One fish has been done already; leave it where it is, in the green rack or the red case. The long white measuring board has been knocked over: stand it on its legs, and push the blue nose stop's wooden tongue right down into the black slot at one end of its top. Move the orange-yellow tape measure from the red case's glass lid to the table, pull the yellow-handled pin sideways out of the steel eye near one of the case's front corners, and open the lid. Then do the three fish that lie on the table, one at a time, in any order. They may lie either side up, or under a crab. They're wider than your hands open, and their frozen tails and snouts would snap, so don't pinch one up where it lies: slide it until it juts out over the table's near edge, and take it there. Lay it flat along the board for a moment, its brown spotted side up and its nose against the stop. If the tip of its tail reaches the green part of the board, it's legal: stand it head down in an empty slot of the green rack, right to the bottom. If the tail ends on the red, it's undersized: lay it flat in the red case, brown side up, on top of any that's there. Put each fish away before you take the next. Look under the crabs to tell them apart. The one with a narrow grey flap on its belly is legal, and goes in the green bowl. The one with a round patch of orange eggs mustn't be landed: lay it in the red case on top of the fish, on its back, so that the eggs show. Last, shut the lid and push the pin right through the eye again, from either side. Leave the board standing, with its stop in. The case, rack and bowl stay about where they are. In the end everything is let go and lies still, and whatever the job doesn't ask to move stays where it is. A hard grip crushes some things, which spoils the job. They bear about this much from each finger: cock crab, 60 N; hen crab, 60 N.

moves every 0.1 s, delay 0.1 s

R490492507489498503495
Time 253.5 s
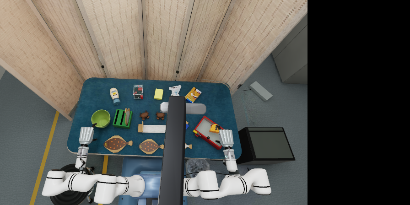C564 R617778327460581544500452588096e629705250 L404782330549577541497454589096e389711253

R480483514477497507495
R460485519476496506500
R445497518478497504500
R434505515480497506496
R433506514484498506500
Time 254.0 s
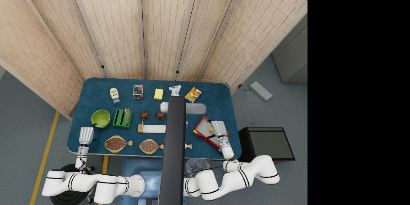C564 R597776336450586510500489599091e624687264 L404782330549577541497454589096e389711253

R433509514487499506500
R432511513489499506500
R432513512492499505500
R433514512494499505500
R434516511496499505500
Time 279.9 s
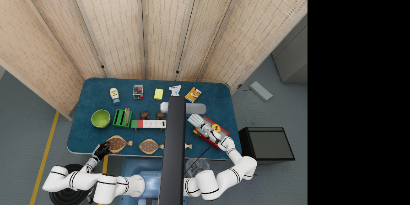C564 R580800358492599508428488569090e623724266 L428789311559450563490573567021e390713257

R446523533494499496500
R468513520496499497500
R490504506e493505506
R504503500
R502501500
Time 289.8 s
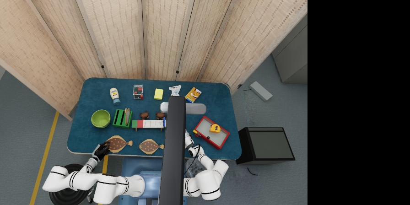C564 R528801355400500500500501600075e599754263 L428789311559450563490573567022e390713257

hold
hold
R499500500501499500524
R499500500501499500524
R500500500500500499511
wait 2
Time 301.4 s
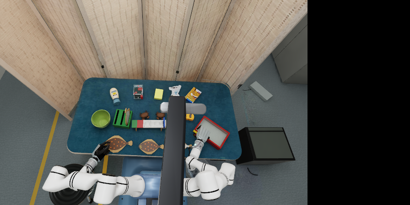C564 R588806339458575551562482577039e608749259 L428789311559450563490573567022e390713257

R498507502
R497507502
R498506502
R498504501500500500464
R499501500500500500464
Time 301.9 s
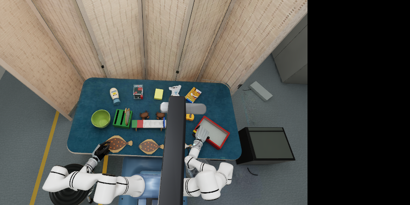C564 R587809340458575551562482577015e606750260 L428789311559450563490573567022e390713257

R499500500500500500490
R500500500500500500490
R500500500500500500490
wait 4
R494500505
R488500510
R490500507
R493500506
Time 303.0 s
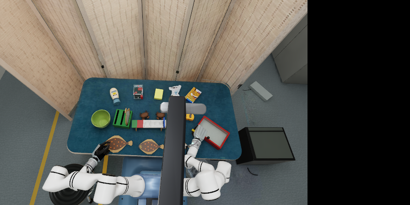C564 R583809343458575551561482577015e604751262 L428789311559450563490573567022e390713257

R493500506
R491500507
R495500504
R497500503e497498510
R496500504e496497512
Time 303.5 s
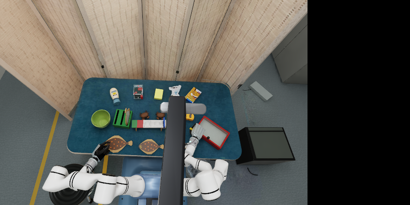C564 R580809345458575551561483577015e601752264 L428789311559450563490573567022e390713257

R496500505
R496500504
R495500504
R497500503
hold
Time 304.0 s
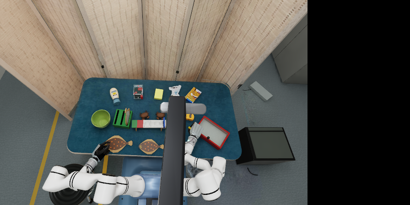C564 R578809347458575551561482577015e599752268 L428789311559450563490573567022e390713257

Re500498505
Re500498505
hold
hold
hold
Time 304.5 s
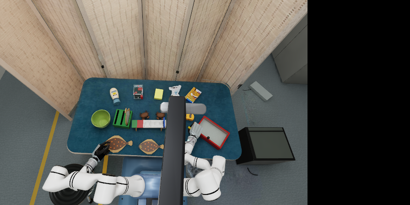C564 R578809348458575551561482577015e599751271 L428789311559450563490573567022e390713257

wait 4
R476501509499491503490
R453502519497483507490
R442507524493475507490
R444511525490472506490
R464512520491478501490
R480511516494486498490
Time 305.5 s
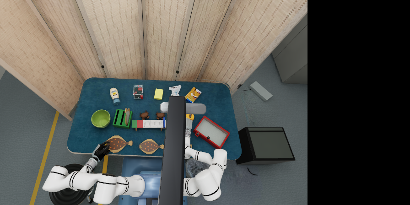C564 R554813358437575521529498596015e600745278 L428789311559450563490573567022e390713257

R492516509497494498490
R497520503
R498518498
R498512498
R498505499500499500520
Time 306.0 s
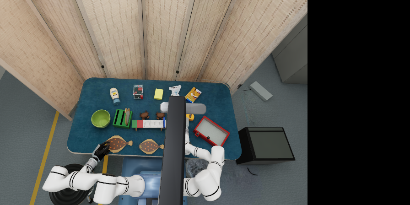C564 R553821361438577516524500597015e598744282 L428789311559450563490573567022e390713257

R499502499500499500520
R498501499499499501510
R499501499
hold
hold
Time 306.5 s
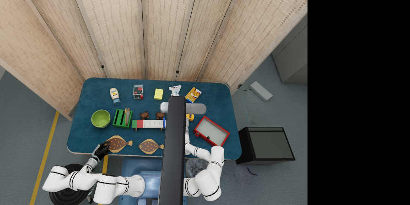C564 R553821361438577515524500597023e598744281 L428789311559450563490573567023e390713257

hold
hold
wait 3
R505487498
R510473497
R527470487503497488500
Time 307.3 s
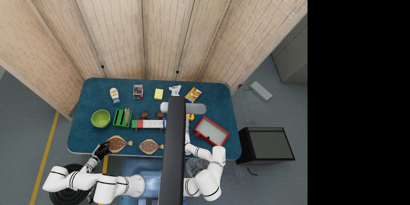C564 R554816360437576514523501597023e602741281 L428789311559450563490573567023e390713257

R540475475505492477500
R546476467504490472505
R549473467504490469505
R549472468505489469506
R550474468504488469505
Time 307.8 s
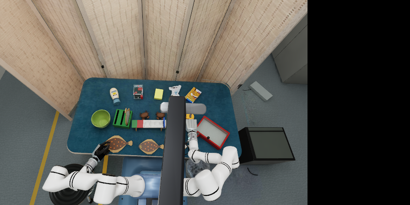C564 R576803344481597512500488599026e614730277 L428789311559450563490573567023e390713257

R552478468504486468506
R553480468505485468505
R554491470505486470500
R554500473506486472500
R540507482504491480500
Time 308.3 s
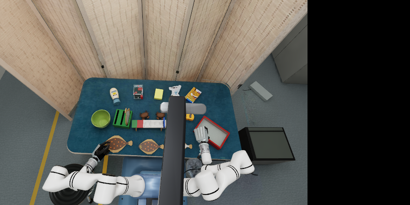C564 R601796328530593522467489594029e622720270 L428789311559450563490573567023e390713257

R525510490502496488500
R509505497501498495500
R503502499
hold
hold
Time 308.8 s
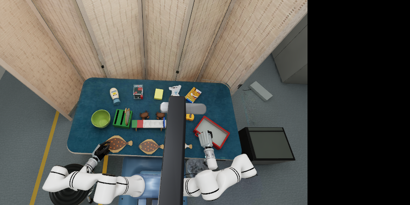C564 R607798325539589524463491592029e623721266 L428789311559450563490573567023e390713257

R503505502
R505509503
R504510503
R502506501
R502505501
R503506502
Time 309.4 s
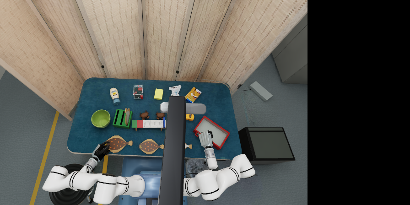C564 R609802326539589524462491592029e623723266 L428789311559450563490573567023e390713257

R503507502
R503507502
R503508501
R502505501500500500467
R500502500500500500467
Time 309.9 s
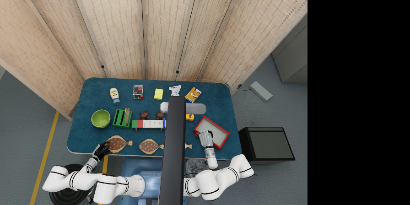C564 R610805327539589524462491592024e622725266 L428789311559450563490573567023e390713257

R500501500500500500486
R500500500501500500486
R500500500501500500486
hold
hold
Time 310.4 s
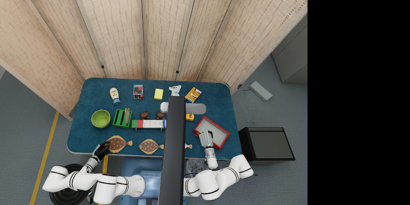C564 R610805327539589525462491592019e622722267 L428789311559450563490573567023e390713257

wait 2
R502484503497500502490
R504468506494500504490
R509459512494500504490
R512460515494500504490
R515462520494500504490
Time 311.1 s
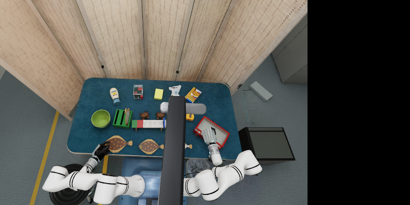C564 R612794330533593517463496593019e624708270 L428789311559450563490573567023e390713257

R517464523494499504490
R520467526494499503490
R522469528495499502490
R523474529495499501490
R523478529495499501490
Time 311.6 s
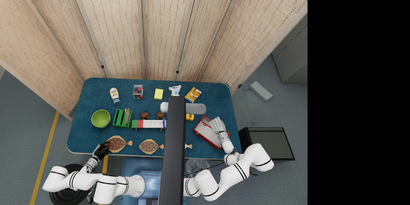C564 R621779341521598506464503593019e621683272 L428789311559450563490573567023e390713257

R517486520497499499490
R518489521497499499490
R520491526495499503490
R518492522497498500490
R517496520497498499490
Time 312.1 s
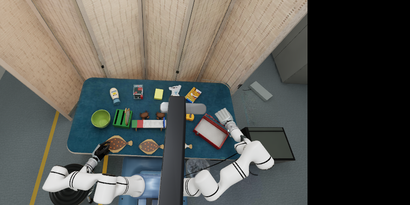C564 R630774352515599497463508593019e617677274 L428789311559450563490573567023e390713257

R517498521496499501490
R517499521497499500490
R511499513
R508500510499499499490
R508501510498499500490
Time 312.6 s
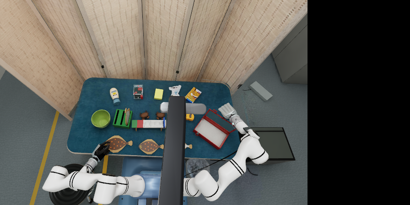C564 R637773360511599492463512592019e616682279 L428789311559450563490573567023e390713257

R508502510
R506501507499499499490
R504501505
R504502505499499500490
R505502506
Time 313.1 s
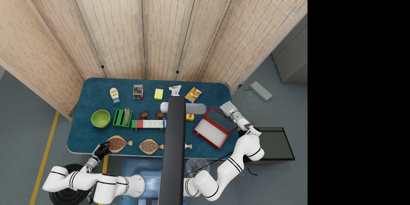C564 R639774363510599490462513592019e615685283 L428789311559450563490573567023e390713257

R505502506499499500490
R504502505
R503502503
R501501501499499499520
R500500500499500500520
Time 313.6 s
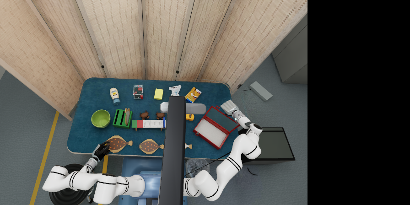C564 R641775366509599488462514591019e614689285 L428789311559450563490573567023e390713257

R500500500500500500512
R500500500500499500505
hold
hold
hold
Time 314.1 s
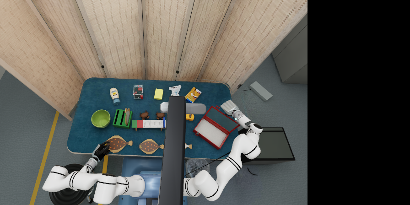C564 R641775366510599488461515591027e614688285 L428789311559450563490573567023e390713257

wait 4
R498485499 L501505504503505512500
R496471499 L502509508505511524500
R488461488500501503500 L501508513506513529506
R480461474499502507500 L502508514506514531506
R470471462498504512500 L502508515506514531511
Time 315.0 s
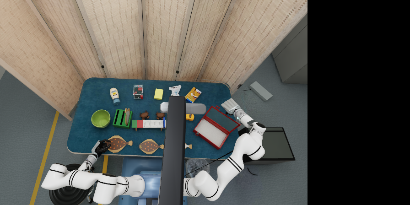C564 R636762360504599487462514591028e612677280 L429794314587477544476558578024e390708260

R461480458498504515500 L502508515505515531510
R455497457497504517500 L503509515503515531512
R453507458497505517500 L503508516503515531509
R454519458495505517500 L504508515502515530512
R456524460495505516500 L504509515501515530510
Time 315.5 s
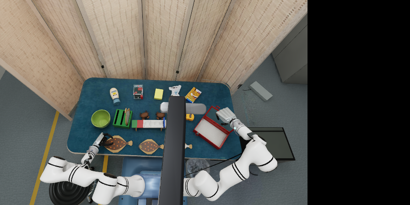C564 R614762339475595483466508594028e612666270 L430800321593532514474534591040e393701269

R459531460495505514500 L505510515500515530512
R460535460494505514500 L506511514499516529510
R463539460493504514500 L506513514498516529509
R467540461494504513500 L507514513498517530506
R474539464495504511500 L507517513497517530505
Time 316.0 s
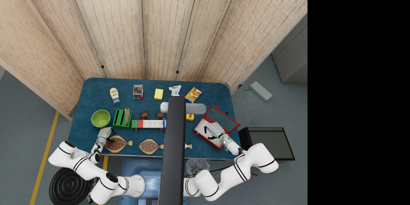C564 R597778322456587478470509595028e617672269 L431806327564576491488522597051e401698284

R478537467495504510500 L507520512495517530500
R488522481497503506500 L506521510495515526500
R496507494 L504520510496513522500
L502512505498507512500
L502503502
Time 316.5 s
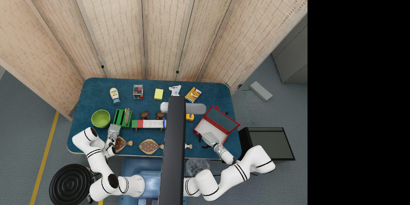C564 R590790312446581476473511596028e622684269 L435816333517595473504526596052e421704303

L497500500
L499500501
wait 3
L500503500
L499506500
L499505499
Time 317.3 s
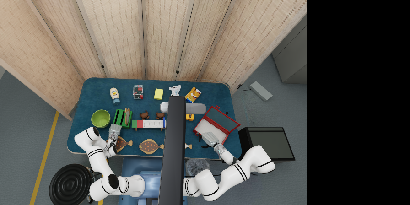C564 R590790312446581476473510596028e622684269 L434817333516595474504526597052e423705303

L500503499
L500502499
hold
L500502500
L500502500
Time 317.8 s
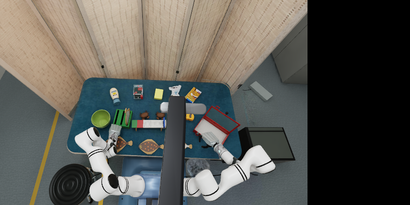C564 R590790312446581476473510596028e622684269 L434818333516595474504526597052e423707303

L500502499
L500502499
L500502499
L500502499
L500503499
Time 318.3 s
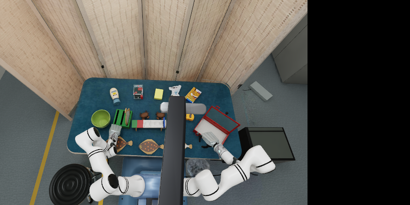C564 R590790312446581476473510596028e622684269 L434819333516595474504526597052e423707303

L500502499
L500502499
L500502499
L500500500
hold
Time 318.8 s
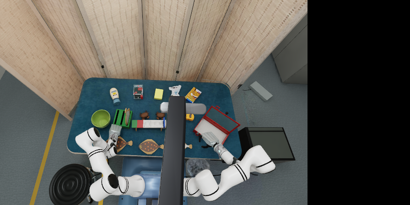C564 R590790312446581476473510596028e622684269 L434819333516595474504526597052e423708303

L500499499
hold
L500500497
L500500495
L500500493
L501501492
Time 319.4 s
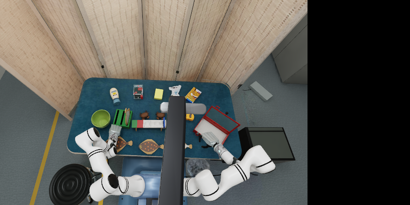C564 R590790312446581476473510596028e622684269 L434819332516595474504526597052e422708303

L501501484
L500501476
L500501482
L500501485
L500500484
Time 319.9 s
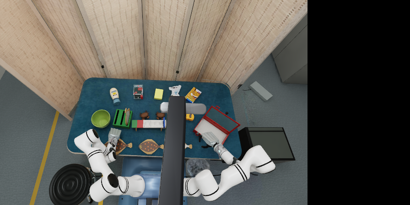C564 R590790312446581476473510596028e622684269 L434819325516595475504525597053e420711302

L500502481
L501501489
L501500491
L500500490
L500501489
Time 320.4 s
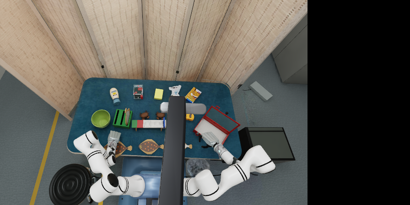C564 R590790312446581476473510596028e622684269 L433819320516595474504525597053e419713300

L500501490
L501501491
L501501490
L501501492
L500501495
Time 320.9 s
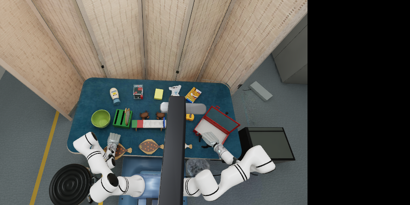C564 R590790312446581476473510596028e622684269 L433819316516595474504525597053e418715299

L500500497
L500500497
L500500498
hold
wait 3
L501489501500499499500
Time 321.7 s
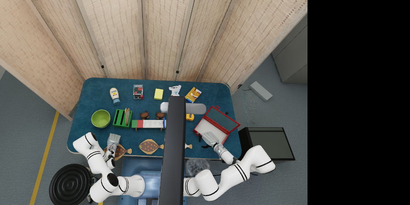C564 R590790312446581476473510596028e622684269 L433819315516595474504526596053e416713298

L502479502500498497500
L506478498499491488500
L509483489498484479500
L507487482497479475494
L506490480496476474494
